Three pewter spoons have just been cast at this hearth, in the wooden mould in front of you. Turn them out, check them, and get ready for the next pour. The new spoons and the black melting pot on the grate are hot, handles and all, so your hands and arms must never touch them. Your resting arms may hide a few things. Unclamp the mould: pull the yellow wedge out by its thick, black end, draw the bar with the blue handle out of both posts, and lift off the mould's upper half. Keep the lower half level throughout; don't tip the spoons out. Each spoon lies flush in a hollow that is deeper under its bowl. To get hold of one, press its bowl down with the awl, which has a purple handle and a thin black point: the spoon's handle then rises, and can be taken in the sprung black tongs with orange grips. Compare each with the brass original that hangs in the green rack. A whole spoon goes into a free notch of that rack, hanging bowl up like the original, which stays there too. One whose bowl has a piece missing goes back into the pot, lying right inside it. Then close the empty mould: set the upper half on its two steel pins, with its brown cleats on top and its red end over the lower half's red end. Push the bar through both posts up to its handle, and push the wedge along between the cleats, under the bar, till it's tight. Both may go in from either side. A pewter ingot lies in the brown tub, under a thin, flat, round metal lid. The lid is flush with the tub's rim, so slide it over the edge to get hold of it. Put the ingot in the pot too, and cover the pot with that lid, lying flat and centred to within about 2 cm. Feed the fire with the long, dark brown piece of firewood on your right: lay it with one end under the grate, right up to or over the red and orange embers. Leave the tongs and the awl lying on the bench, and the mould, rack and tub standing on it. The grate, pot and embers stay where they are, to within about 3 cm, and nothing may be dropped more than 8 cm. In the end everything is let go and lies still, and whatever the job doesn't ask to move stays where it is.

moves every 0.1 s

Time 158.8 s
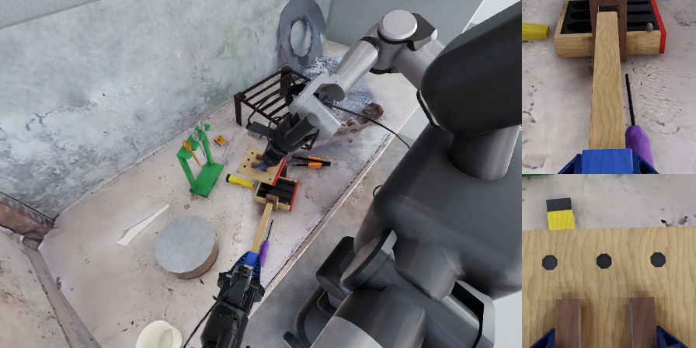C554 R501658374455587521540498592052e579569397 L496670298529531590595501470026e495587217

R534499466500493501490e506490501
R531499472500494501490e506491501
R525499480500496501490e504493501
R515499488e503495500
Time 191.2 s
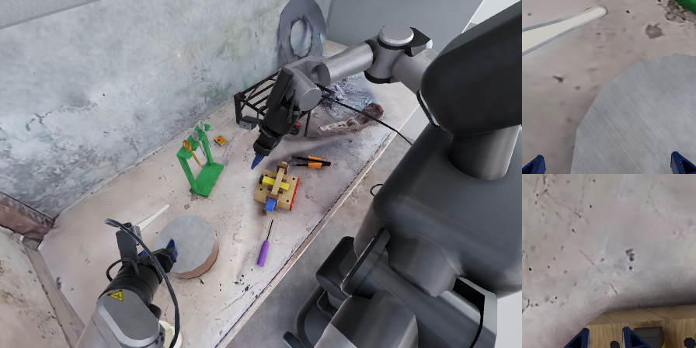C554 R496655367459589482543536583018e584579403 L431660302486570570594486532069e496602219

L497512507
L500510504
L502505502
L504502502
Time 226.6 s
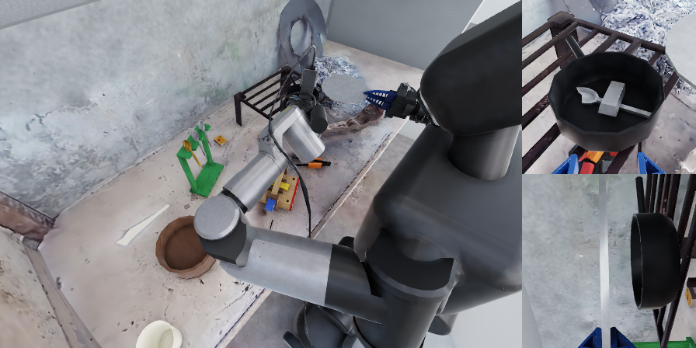C554 R593627428410500544500600500004e686609342 L535619408519536591598501480032e485601291

L497500496
L498500499
L497501500
L497501500
L497501500
L497501500
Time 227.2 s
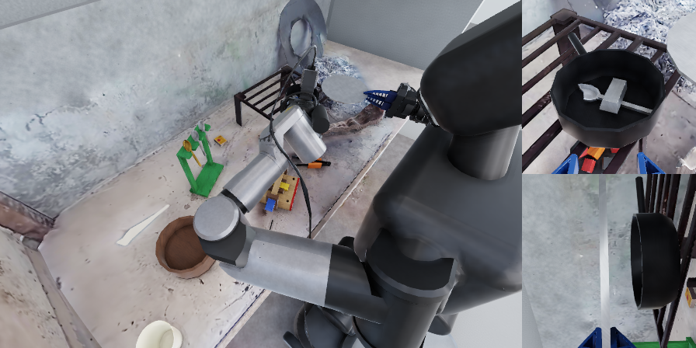C554 R593627428410500544500600500004e686609342 L535619408518537591598501480032e485601291

L498501500
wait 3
R495500501 L498500494
R489501503 L497499488
R485502502 L496499486
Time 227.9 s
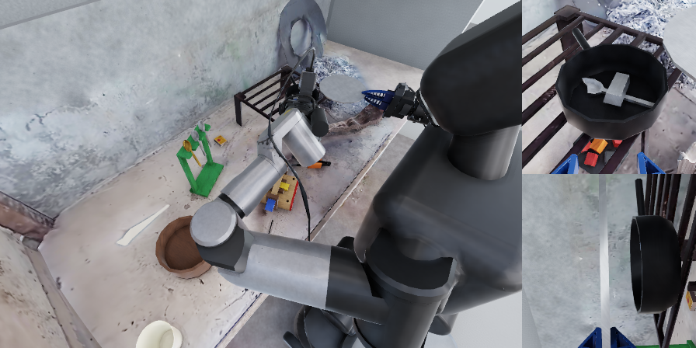C554 R590628429410500544500600499004e686610343 L533619405517537591598501481032e484601288

R484502502500498500497e494514507 L497499486500501500500
R484502502e493515507 L497500486
R486499504501499500497 L497500486
R486501503 L498500486
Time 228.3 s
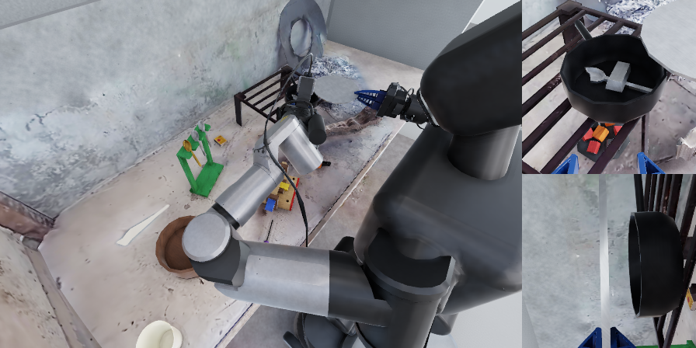C554 R585629430410500543500600499004e684614346 L531619399517537591598501481032e482600282

R485502502500498500497 L498499486
R484502502 L498499486500502499500e495492485
R485502503 L497499486e495491484
R485502502500498500497e495509510 L496500486
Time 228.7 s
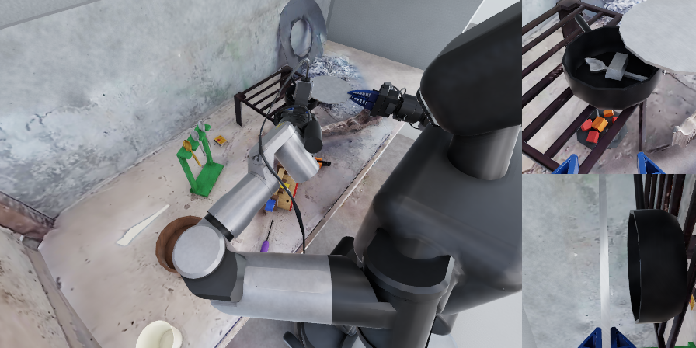C554 R579630431409501541500600499004e683616351 L530619394519537591598501479032e480598276

R485502501e494508511 L498500486
R485501503 L498500486
R485502503500499500497 L498499486
R485502502 L498499485
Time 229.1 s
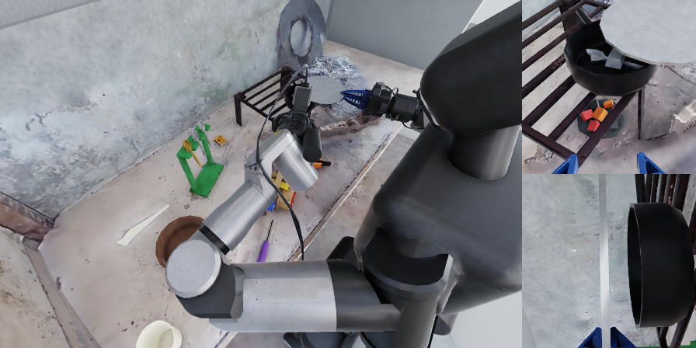C554 R573630432408500540500600499004e681619355 L528619388519537591598501479032e479597270

R486503503500498500497 L497499485
R486503503 L497500486
R485502503 L497500486500501500500
R485502503501499499497 L498499486e499488483
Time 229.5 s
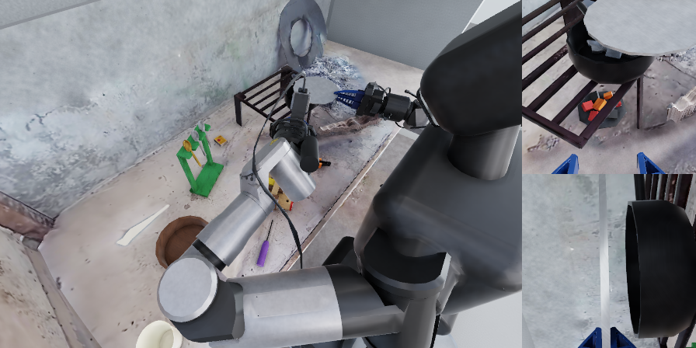C554 R567631434408500538500600499004e678621359 L527619382520537591598500479032e478594263

R485502503501498499497 L497499486e499488484
R486503503 L497499486
R486504503500499500497 L498500486
R489505502 L498500486500501500500
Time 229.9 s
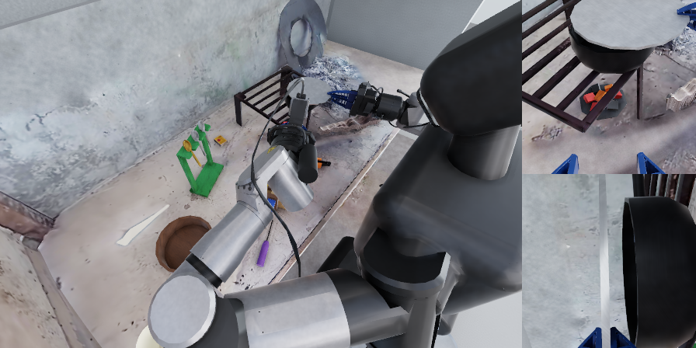C554 R562633435407500537500600499004e676622364 L525618376520537591598501478032e479591256

R491506502 L497500486
R494506502 L498500492
R496506502 L501500497
R497507501 L502499499
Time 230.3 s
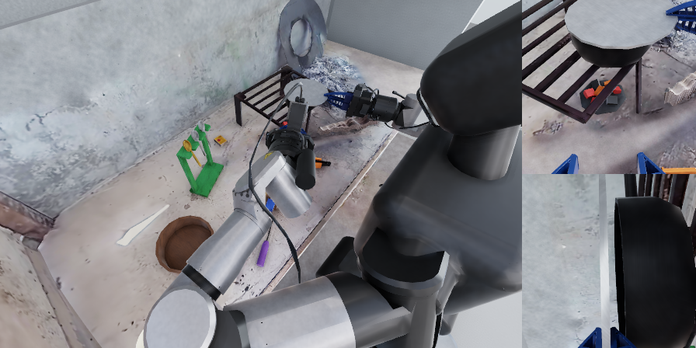C554 R560635435407500537500600499004e674624365 L524618374520537591598501478032e479589253

R498507500
R499504500500499500514
R499501500500499500513
R499500501500500500509
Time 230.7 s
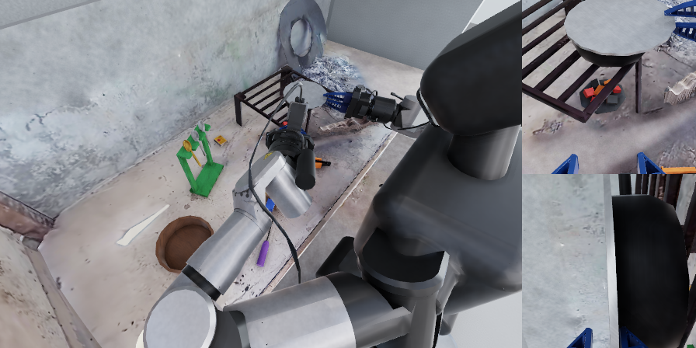C554 R559636435407500536500600499015e674625365 L524618374520537591598501478032e479589252

hold
R506501498
R512502496
R510502497
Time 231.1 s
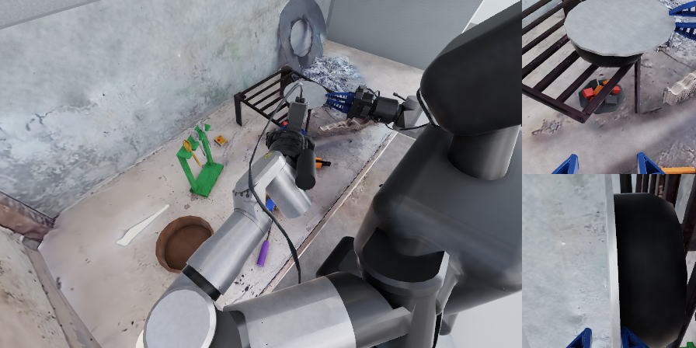C554 R561636435407500536500600499016e674625364 L525618374520537591598501478032e479589252

R510502497
R511501496
R509502498
R508500498
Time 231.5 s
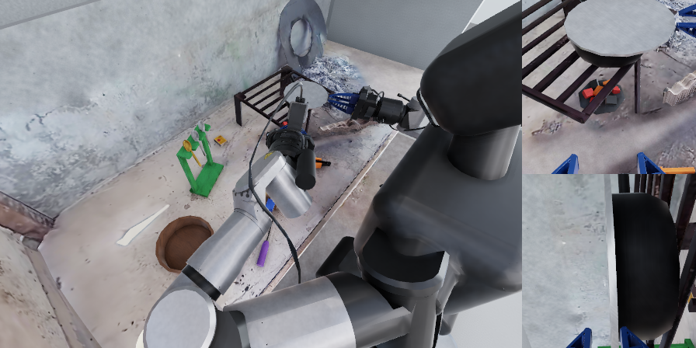C554 R565636434407500536500600499016e676624361 L525618374520537591597501478032e479589252

R510499496
R510500497
R508498498500500499517
R506496498500500499517
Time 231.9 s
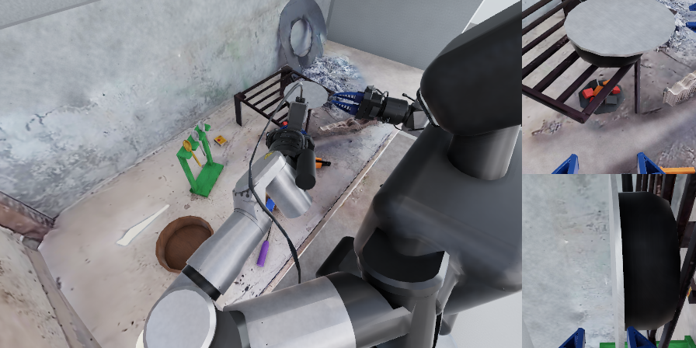C554 R568635432407500536500600499027e678622358 L525618374520537591597501478032e479589252

R506496497500500499510
R505497498
R505498498500500500514
R504497498500500500514
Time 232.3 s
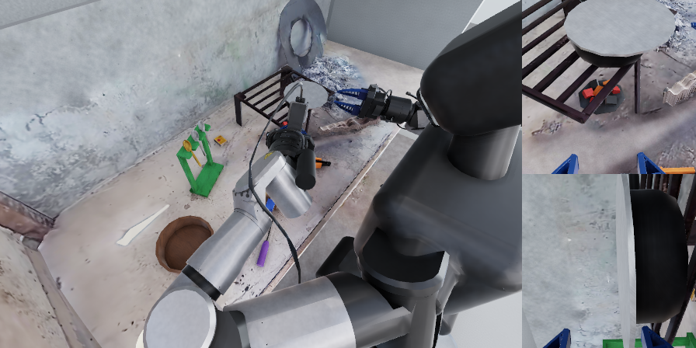C554 R570633431407500536500600500042e679621357 L525618374520537591597501478032e479589252

R504498499500500500508
R503498499
R503499500
R503498499
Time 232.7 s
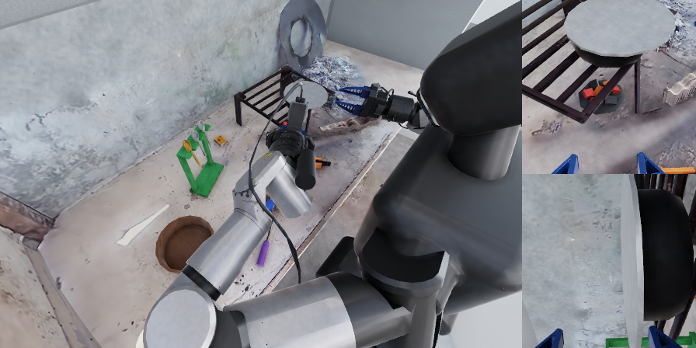C554 R571632431407499536499600500046e680620357 L525618374520537591597501478032e479589252

R503499499
R503499499500500499514
R503499499500500499514
R502499499500500499507
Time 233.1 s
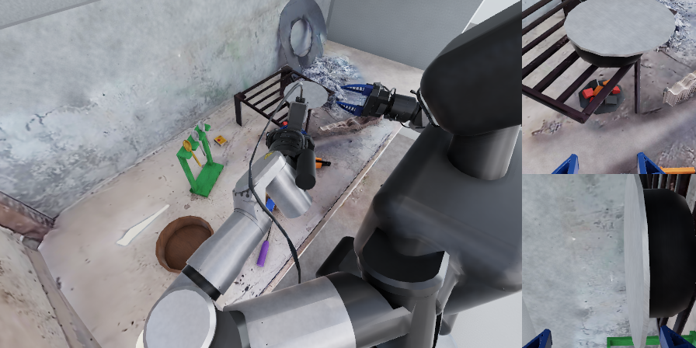C554 R572630431407500536500600500059e680619356 L525618374520537591597501478032e479589252

R502499499
R503498500
R503498500
R503499499
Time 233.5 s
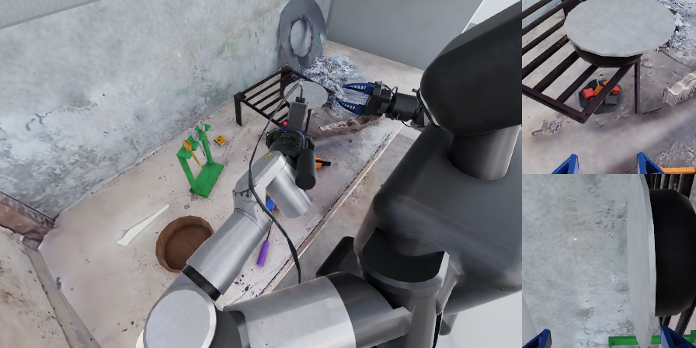C554 R573629431407500536500600500060e681618356 L525618374520537591597501478032e479589252

R503499499
hold
hold
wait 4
R500501500e501499501
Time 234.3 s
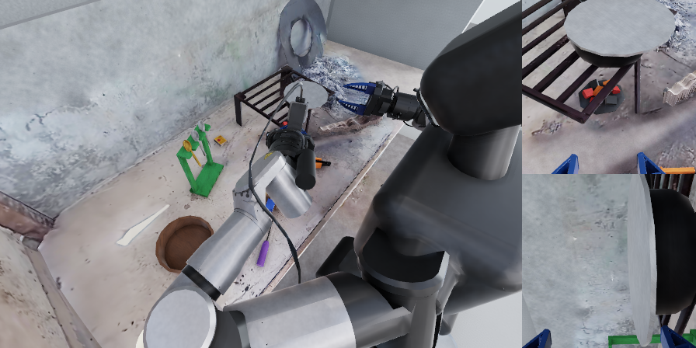C554 R573629430407500536500600500060e682617355 L525618374520537591597501478032e479589252

R502503500498499498500e502496502
R504508501496498496500e503492505
R508510503496498494500e505488508
R510514503495497493500e506484510
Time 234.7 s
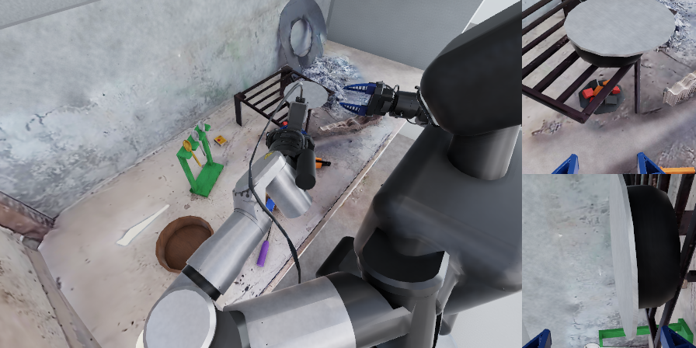C554 R575632430406508533506600494060e683613358 L525618374520537591597501478032e479589252

R512516504493496491500e506480512
R515518505491496489500e506477515
R517518506491497487500e505473516
R520520507490497485500e504471518
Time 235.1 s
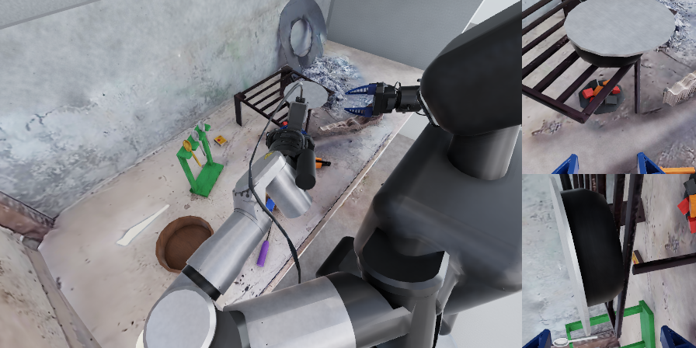C554 R581639432407527525522595481060e685603364 L525618374520537591597501478032e479589252

R522521507488497484500e501469520
R523520509487498483500e499468522
R524519510487499481500e496466523
R526518511487501480500e493466523
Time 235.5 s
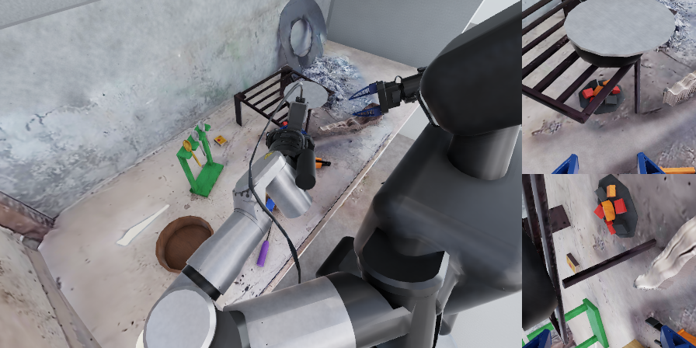C554 R590647435417553514545581463060e684590373 L525618374520537591597501478032e479589252

R526516511487502480500e490467524
R526515512487504479500e487468525
R525512514488505478500e483469525
R524510514489506479500e480472525
